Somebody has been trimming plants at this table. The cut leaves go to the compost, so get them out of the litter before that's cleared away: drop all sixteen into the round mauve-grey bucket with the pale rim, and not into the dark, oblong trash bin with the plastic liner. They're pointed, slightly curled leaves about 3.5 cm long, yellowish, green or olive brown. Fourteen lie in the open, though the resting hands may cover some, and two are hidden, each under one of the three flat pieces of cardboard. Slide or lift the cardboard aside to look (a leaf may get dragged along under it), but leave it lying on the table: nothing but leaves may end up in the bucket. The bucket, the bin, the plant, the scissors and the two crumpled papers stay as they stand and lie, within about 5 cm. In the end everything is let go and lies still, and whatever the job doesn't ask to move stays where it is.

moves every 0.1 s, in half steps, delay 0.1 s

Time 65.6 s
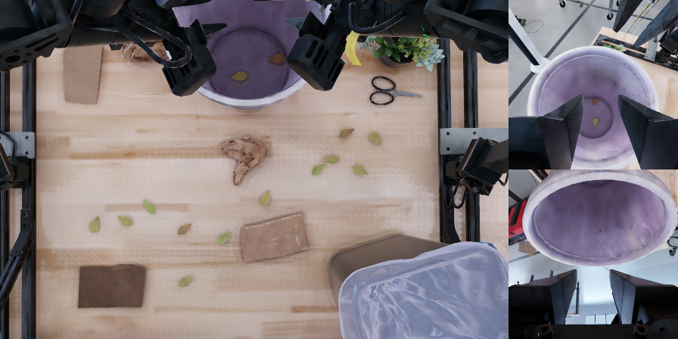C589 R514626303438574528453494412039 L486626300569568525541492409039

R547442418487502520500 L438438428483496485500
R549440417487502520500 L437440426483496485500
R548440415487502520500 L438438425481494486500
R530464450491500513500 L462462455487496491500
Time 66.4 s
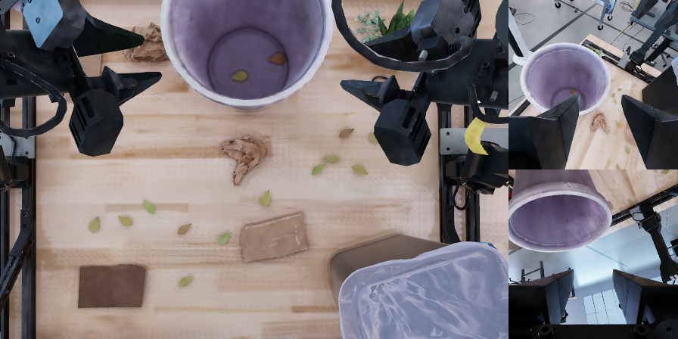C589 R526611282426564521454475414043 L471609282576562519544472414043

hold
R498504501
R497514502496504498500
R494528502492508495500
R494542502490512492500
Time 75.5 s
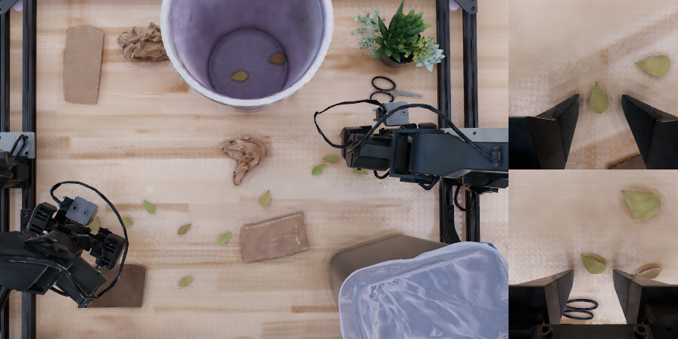C589 R566715274495593537400496496044 L418715225510599510592495461044

L500500500
L502500499
L500498500
L500496500
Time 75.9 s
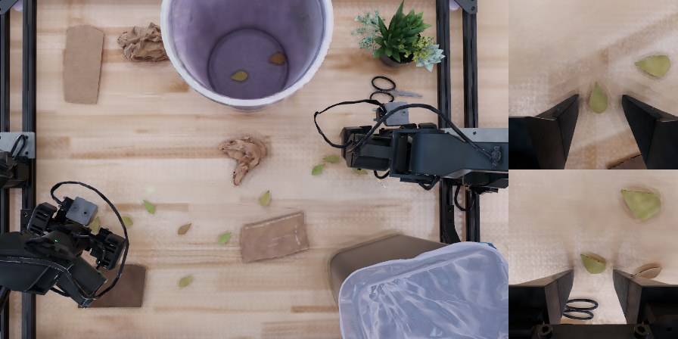C589 R566715274495593537400496496044 L418715225509599510592495461044

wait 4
R502500499 L499500498
R502502499 L497502499499500498500
R502502499500500500460 L498502501499498498460
R502500499500500500460 L498502501500498500460
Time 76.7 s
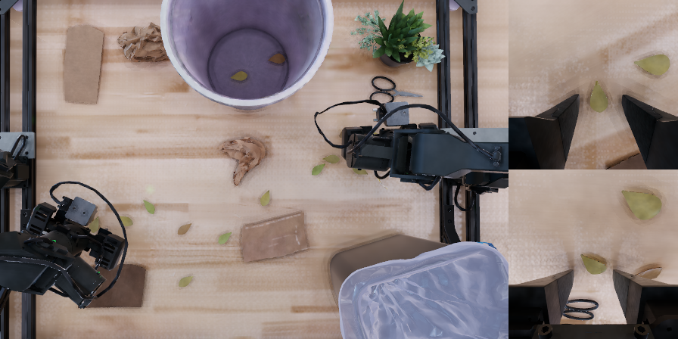C589 R566715274495593537400496496037 L418714225510599509592495461038

R502500499500500500469 L502500499500500500469
R502500499500500500483 L500500500500500500484
R500500500500500500483 L500500500500500500484
R500500500500500500484 L500500500500500500484
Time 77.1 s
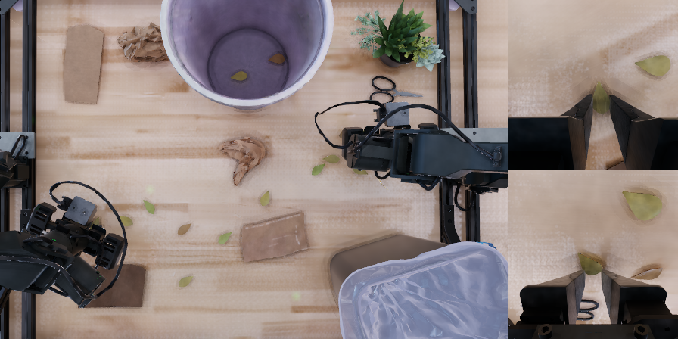C589 R566715274495593537400496496018 L418714225510599509592494462016

R500478500 L500478500
R500454500 L500454500
R500426500 L499426529
R500412500 L499412555
R500444500 L498444542
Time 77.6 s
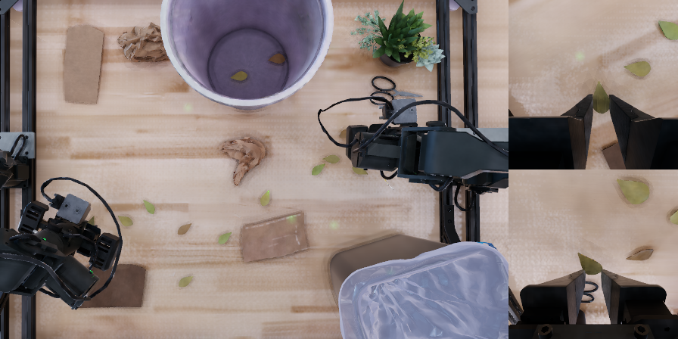C589 R566704274495593536400496496017 L418704228510599509592494462016

R500482500 L500482514
hold
hold
hold
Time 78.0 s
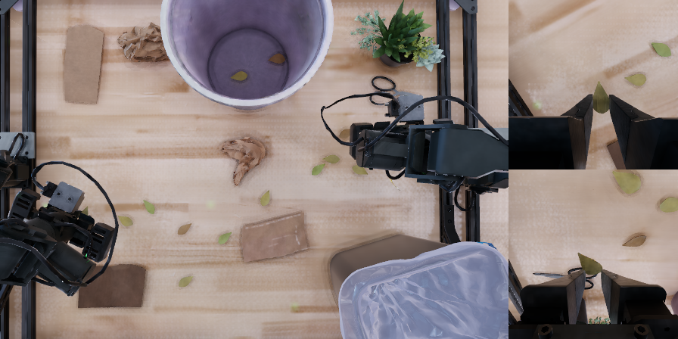C589 R566700274495593536400496496017 L418699231510599509592494462016

R500474500503492501490 L507476507502502496490
R497450499506484501490 L514450515505504492490
R496424500509476504490 L530426533509506487490
R501416502511472502490 L543416546509506485490
R498416501511472502490 L554416556511508484490
